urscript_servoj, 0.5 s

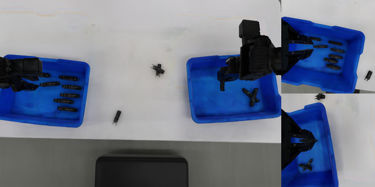R joints -85 -44 103 -65 -147 57 -48, 477 -292 65, -1 0 -100, -8 -100 0, 14. L joints -69 68 -87 -90 7 25 -65, 448 395 63, 1 -10 -100, -100 -10 0, 17. Camera 300 8 851, 14 0 -99, 2 -100 0
servoj([-1.4912, -0.7730, 1.8059, -1.1409, -2.5611, 0.9986, -0.8402]) # right
rq_move(221) # right
servoj([-1.2095, 1.1816, -1.5134, -1.5787, 0.1206, 0.4433, -1.1287]) # left
rq_move(212) # left

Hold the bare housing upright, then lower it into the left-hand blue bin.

servoj([-1.4553, -0.8408, 1.7178, -1.3727, -2.7374, 0.7763, -1.0901]) # right
rq_move(255) # right
servoj([-1.1052, 1.2469, -1.3703, -1.8141, 0.2853, 0.6538, -1.0199]) # left
rq_move(177) # left
